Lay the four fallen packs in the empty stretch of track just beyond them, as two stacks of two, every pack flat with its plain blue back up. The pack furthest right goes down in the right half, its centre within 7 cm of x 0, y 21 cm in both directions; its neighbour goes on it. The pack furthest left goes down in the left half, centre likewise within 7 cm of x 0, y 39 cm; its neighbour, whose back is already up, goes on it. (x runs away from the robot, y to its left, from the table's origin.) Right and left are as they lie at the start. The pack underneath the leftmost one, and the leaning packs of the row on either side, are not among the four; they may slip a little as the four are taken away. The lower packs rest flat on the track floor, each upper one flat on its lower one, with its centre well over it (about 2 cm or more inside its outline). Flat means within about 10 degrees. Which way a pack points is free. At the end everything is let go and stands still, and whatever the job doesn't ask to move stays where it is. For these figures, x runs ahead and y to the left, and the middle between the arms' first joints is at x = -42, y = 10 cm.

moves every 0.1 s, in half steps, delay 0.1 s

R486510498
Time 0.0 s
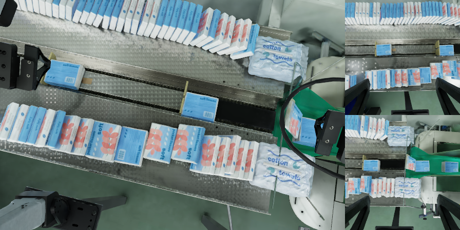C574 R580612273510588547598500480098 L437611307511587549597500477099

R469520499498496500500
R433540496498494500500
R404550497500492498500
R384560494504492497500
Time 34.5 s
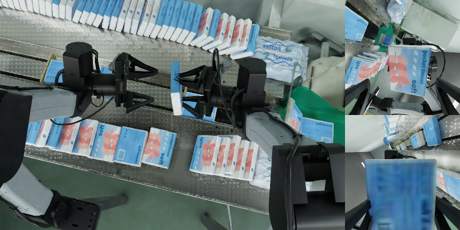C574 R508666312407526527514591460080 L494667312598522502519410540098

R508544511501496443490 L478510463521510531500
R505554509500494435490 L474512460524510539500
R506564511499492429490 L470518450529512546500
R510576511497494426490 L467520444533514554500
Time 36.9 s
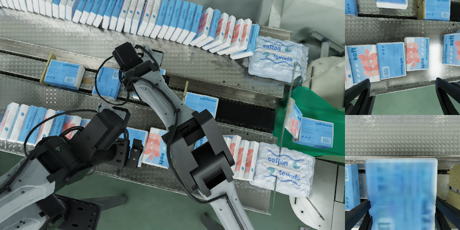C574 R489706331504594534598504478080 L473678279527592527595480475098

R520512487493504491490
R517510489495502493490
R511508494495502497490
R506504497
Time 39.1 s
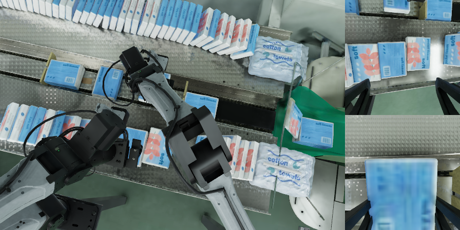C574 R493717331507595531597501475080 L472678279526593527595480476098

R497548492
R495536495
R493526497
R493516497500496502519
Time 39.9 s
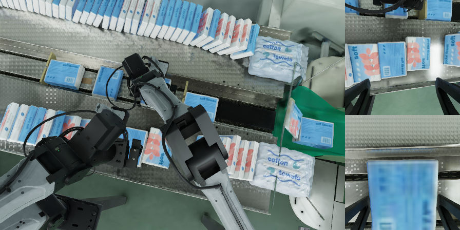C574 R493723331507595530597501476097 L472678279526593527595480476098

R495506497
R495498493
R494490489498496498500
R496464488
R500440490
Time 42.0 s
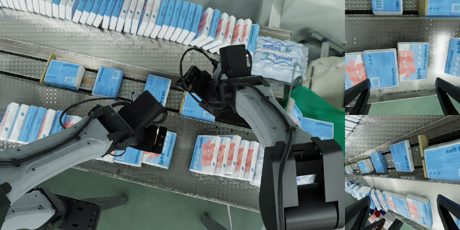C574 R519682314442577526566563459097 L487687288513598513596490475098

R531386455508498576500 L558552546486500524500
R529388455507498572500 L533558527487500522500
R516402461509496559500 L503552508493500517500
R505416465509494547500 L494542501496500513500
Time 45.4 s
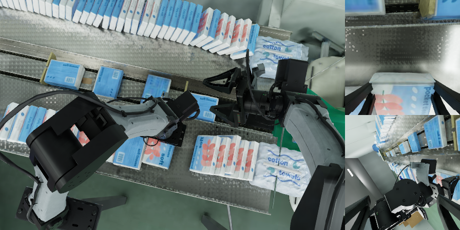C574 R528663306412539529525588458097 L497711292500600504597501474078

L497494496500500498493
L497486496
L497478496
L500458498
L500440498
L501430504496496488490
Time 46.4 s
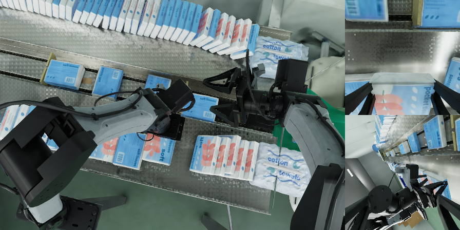C574 R528663306412539529525587458097 L497698294511599503597490480078

L517446520474482435490
L529442520475484431504
L537436527476486425500
L539430530478484422490
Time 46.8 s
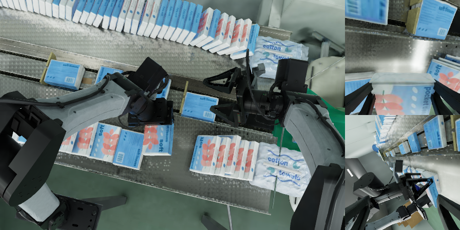C574 R528663306412539529525587459097 L496692299540591494592460499078

L537426531478482420490
R496500501501502504500 L537422531478482420504
R492500501499502508500 L537418533480482420500
R482500499498502516500 L538414535482482420490
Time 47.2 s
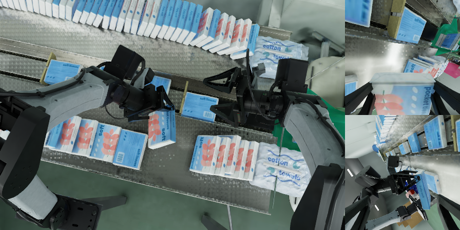C574 R529662307413538530525588459097 L498686304568573492573434517078

R469500493495502523500 L534414535482482420490
R460500488494500529500 L531416534484484424504
R454492491497500533500 L528418536487486429500
R459484496499500533500 L525426533490490437490
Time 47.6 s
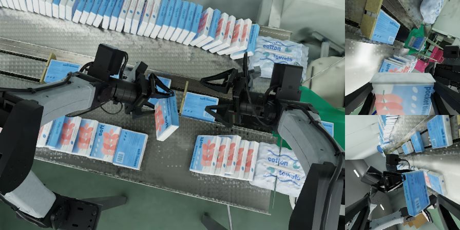C574 R525664306411533531517588456097 L501679308586551496549419532078

R464482500501500530500 L521434531491492443490
R468478501502498528500 L516444526492494449504
R469484499502498528500 L512448522493496455500
R471492494500498524500 L507448521498496458490
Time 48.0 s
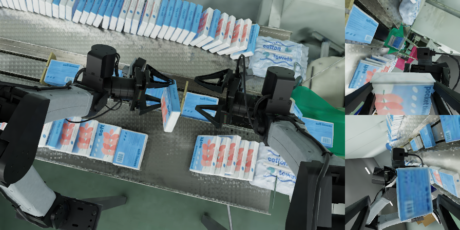C574 R520662307408521533505590457097 L503673312596530502526413542078

R472498492497498523500 L505446521500498462490
R476494491499496518500 L504454516503500467504
R483494493500496514500 L502460510504502475500
R488496490500496510500 L500470502505504483490
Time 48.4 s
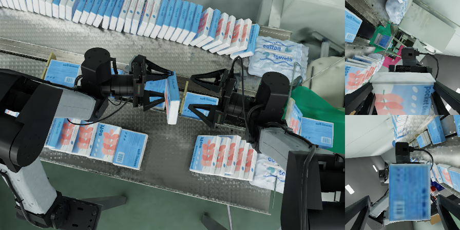C574 R517661308407513534497590456097 L505669316599515506511412547078

R492502487499496506500 L498478498506504487490
R492510485497496505500 L497488496507504491504
R491514483496496503500 L497494494507506493500
R491516483496496503500 L497498494505506495490
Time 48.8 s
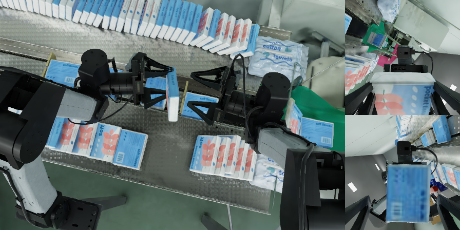C574 R517660308406510534494590458097 L505665316599510506506412546078

R494514485496496503500 L497498496506504497490
R497508492 L498498498504502497504
hold
L500502498502502500490
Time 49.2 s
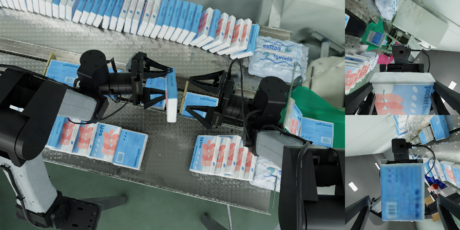C574 R516661306406510532494589456097 L505665316600508505505411545078

hold
L500502500500500502504
hold
L498502502500498502490
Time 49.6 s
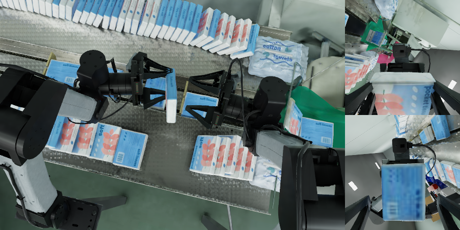C574 R516661306406509532494590456097 L505665315600508504505410544078

hold
L500500502500498500504
hold
R493490507502502498500 L500498502500498500490
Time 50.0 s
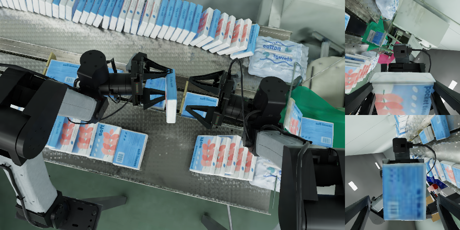C574 R516661306406509532494590456097 L505665315600508504506410544078

R486478514505502495500
R468476513505500493500 L500498502500500500504
R454472515507498491500
R452474516511500492500 L500498502500500500490
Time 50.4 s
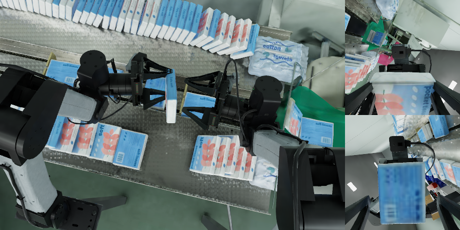C574 R512662305405511530496589454097 L505666315600508504506411544078

R456476515511502494500
R472480516512506496500 L500498502500500500504
R480482517510508496500
R493482519508508499472 L500496502500500500490
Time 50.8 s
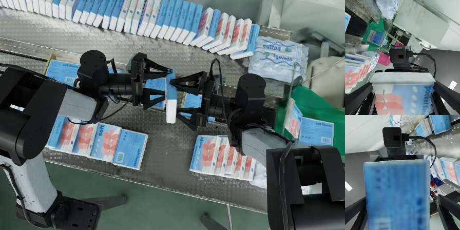C574 R505663305405513527499589454097 L505666315600508504506411545078

R498482516508508499472 L500496502
R502484514506506499485 L500494502502500500504
R502486514504506499488 L501494504
R502486514504506499488 L501494504502498500490
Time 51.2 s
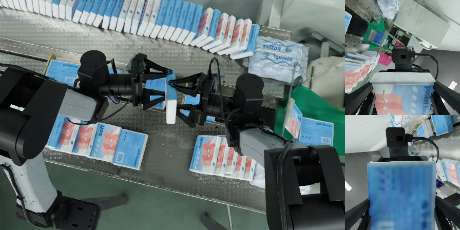C574 R504662306405513528499590456083 L505666315600509504506411545078

R502486514504506499488 L501494504
R502486512506506499490 L501494504502500500522
R500486510506504499490 L500494502502500500522
R501486508506502499490 L500494502502500498515
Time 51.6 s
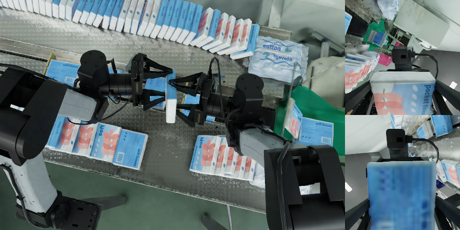C574 R504662307406513531498589455083 L505666316600509504506411545097

R499486504 L500494500
R498486502 L500496500
R498486500
R503492493502496502490 L494498499
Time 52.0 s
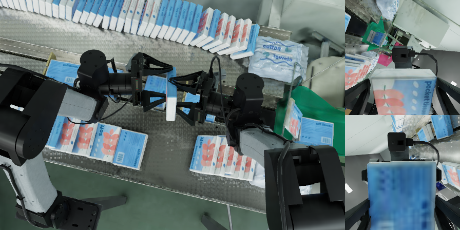C574 R504661307406513531498590456083 L505665316600508504506411545098

R508498487 L486498498
R519506489498494498490 L467500495
R525510490497494496490 L450502492500502502500
R526516496498494488490 L446506480503506506500
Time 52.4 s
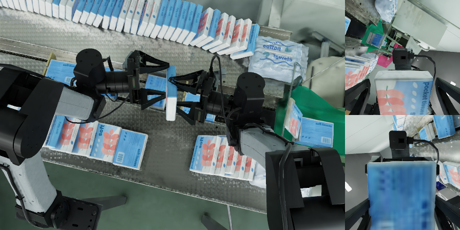C574 R505661307406513530499590457083 L501665318599508507504410544098

R521520503499494482490 L453512471502508510500
R513528506500494474490 L472522460502512516500
R509538507499494468490 L483532454501514520500
R509554509496496458490 L488540451502514526500
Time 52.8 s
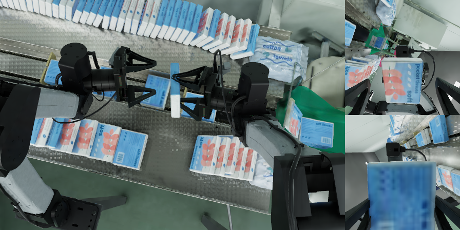C574 R507661310407520529508592461083 L494663318599512508508408539098

R510564511495496452490 L488544451502512528500
R510574515495496442490 L486544452507512535500
R508588513494494434490 L484548450510510541500
R508604513491494429490 L481554442516512552500
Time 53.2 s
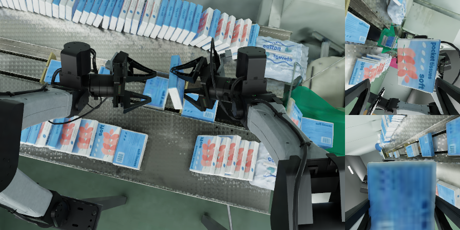C574 R508662317415541532531589468083 L492666312596527505524408532098

R512618512486496425490 L478560435519514558500
R511628508484496424490 L475564427520516566500
R507624507486498421490 L470566426521516570500
R493622507488498421490 L466568424523516571500
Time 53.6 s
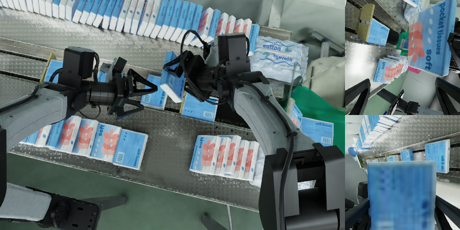C574 R507671323433567532560574471083 L489671306586551507550415517098

R485620508490498421490 L461572421521514574500
R481620511490498421490 L455578420520512576500
R483620511491500418490 L452578424520512576500
R487618510491502418490 L449576431522510578500
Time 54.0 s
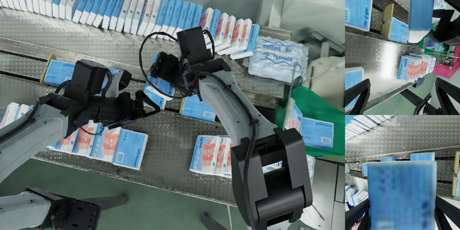C574 R499680327455583532581554475083 L487675297569572511572431501098

R491616507491504418490 L445574434522508578500
R497616505492504420490 L443570434524508577500
R506616501492504422490 L438568439526506579500
R523618492488506435490 L435566445526502577500
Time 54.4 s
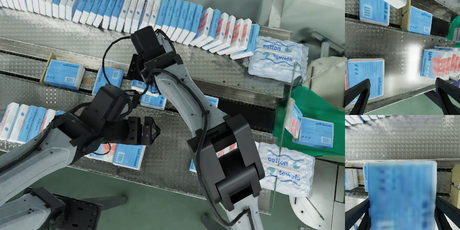C574 R488691333486592536595523479083 L484683286541589520591462483098

R536618484488506447490 L432566452526500575500
R547604477486508462490 L434572466522496561500
R547590477486506472490 L437580475516494552500
R540568482487506480490 L445576486508492537500
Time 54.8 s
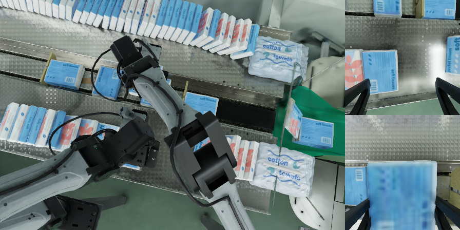C574 R487701333500593536597508479083 L481689280520593529596487476098

R532554483490504485490 L459560494506492525500
R529550481490504487490 L474536500504494514500
R529550481488504488490 L477524495504496512500
R529550481488504488490 L476520491500498512500
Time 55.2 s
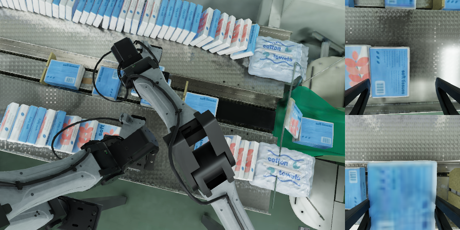C574 R488702333502593536597506478083 L478695280512594533598495479098

R529550479488504488490 L472522488498500514500
R527546480488504488490 L470522486496500515500
R524534484491504491490 L469524485496500515500
R517520489493502495490 L474520486496500513500
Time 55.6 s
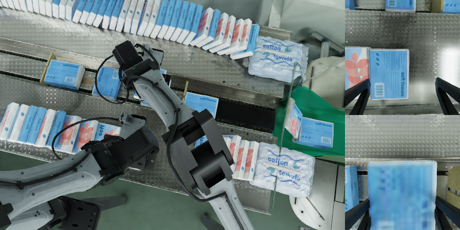C574 R490707331507594532597501478083 L477696280510593534598497479098

R510504496 L480514489498500510500
R504498499 L489506496499500506500
L493502497
L495502497
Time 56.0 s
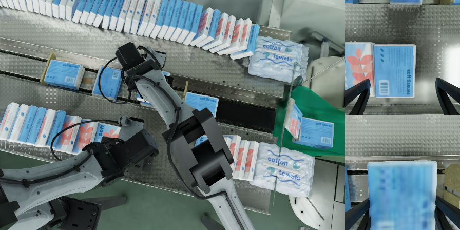C574 R492708331508595531597499477083 L475698279507594534598500479098

L497502496
hold
hold
hold
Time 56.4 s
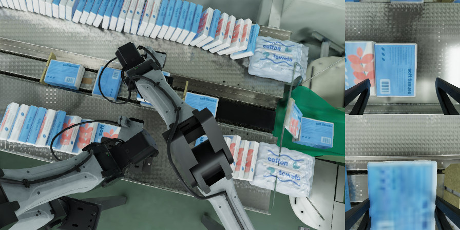C574 R492708331508595531597499477083 L475698279506594533598501479098

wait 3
R498506498503500495490
R500514498505500493490
R502530500507500491490
R499544504509500491490
R495552505509498495490
R494558503505498495490
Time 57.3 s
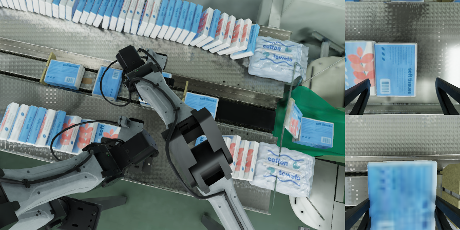C574 R493712331512594533597496476083 L475698279506594533598501479098

R496550501
R495536507
R493518509506500499516
R492508511506500501516
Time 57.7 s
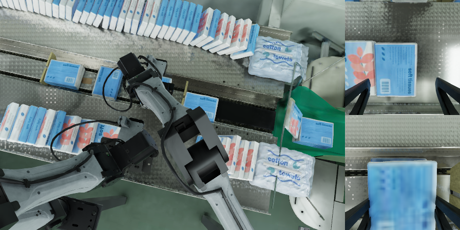C574 R494718330513594532597494476085 L475698279506594533598501479098

R491506509506498501512
R493508507
R495508505
R494508503
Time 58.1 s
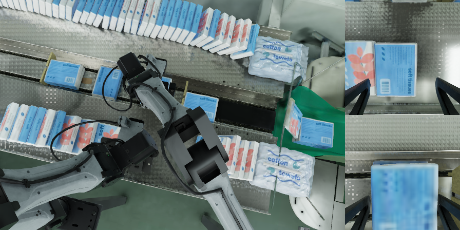C574 R493717331512593534597496476097 L475698279506594533598501479098

R498510500
R498510498
R499498496
R501486496
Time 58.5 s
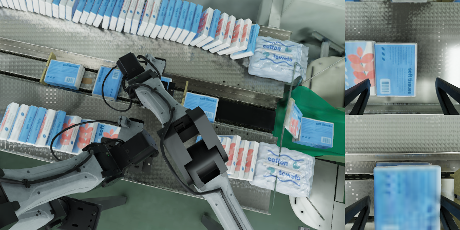C574 R492718331512593535597496477097 L475698279506594533598501479098

R502456498 L509504505
R502428498 L518510509500504500500
R513402490 L520528511
R521372489 L526536514501504496500
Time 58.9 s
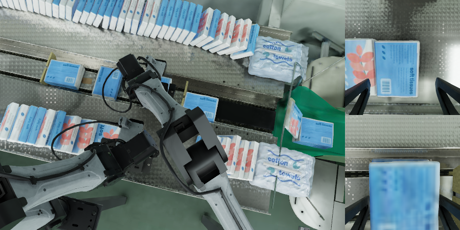C574 R494718329514594532597493477097 L474701278503595531598504479098

R545350475505500505500 L529534516505504491500
R566344466505500509500 L528532514505504491500
R587352450505500509500 L536520511505504491500
R600360450506502511500 L541510506505504491500
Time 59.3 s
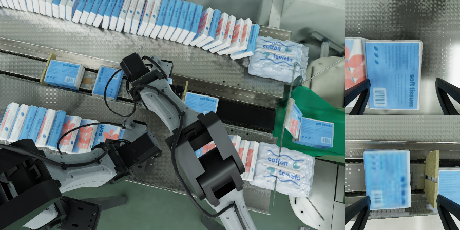C574 R503701320515594530597492477097 L475708279503595531598504478098

R599368446506500513500 L551500502505502491500
R594370443506498515500 L565494500502502490500
R586376442506496515500 L573492499500500488500
R582380443504496516500 L572490497498498488500
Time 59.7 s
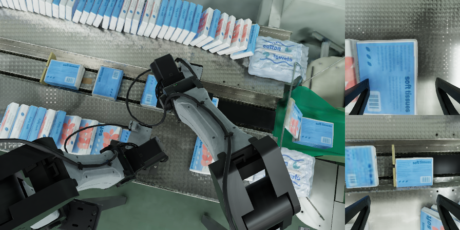C574 R519687310514594530597493475097 L479708278502594534597506476098

R562404454502496512500 L554472496496498488500
R547428460500494510500 L536454496497498492500
R520458473497494509500 L505444505497498494500
R507474477497494507500 L486434514497498494500
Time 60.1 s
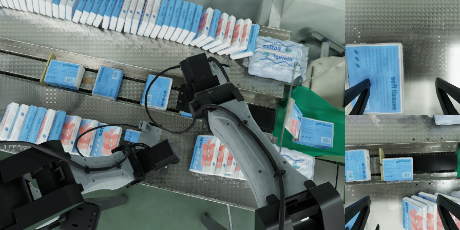C574 R531674304511594532597497474097 L485705278505594534597503476098

R498478486499496506500 L465458526
R498476490501496506500 L446486531
R499474492501498508500 L454516517496504503500
R497472492501498508500 L479526505498508500500
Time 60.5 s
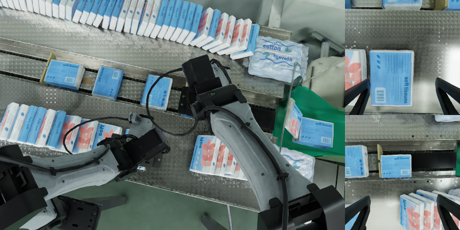C574 R531675303511595530597497476097 L479701282505594533598502481098

R499474494503498506500 L509512505501510494500
R500482498 L517506505501508492500
R500492500 L517500505501506494500
L515498504499504494500
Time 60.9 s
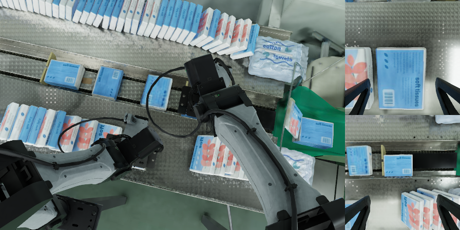C574 R530671302508594532597500477097 L477703282505594533598502478098

R502504500 L510498502
L510498502
L509498503
L507498505
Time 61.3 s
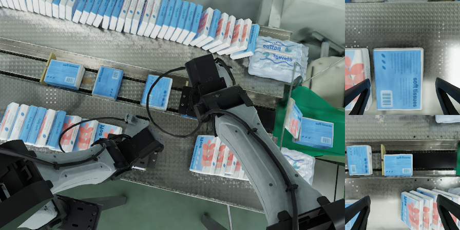C574 R531671302508595532597500477097 L478703282506594532597501477098

L505498503
L503498504
L503498504
L503498504
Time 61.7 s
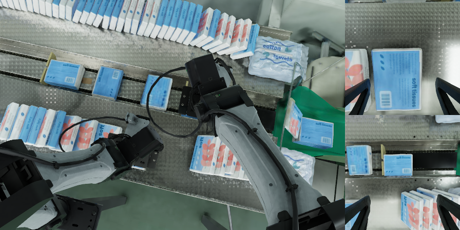C574 R531671302508595531597500477097 L478703282507594532597500477098

L503498504
L503498504
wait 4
L496504501
L492508501
L490520500
L488530498
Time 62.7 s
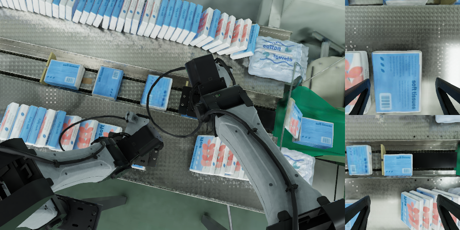C574 R531671302508595532597500477097 L478703284508594533597500477098

L487540492
L487540492
L493530493
L495522497
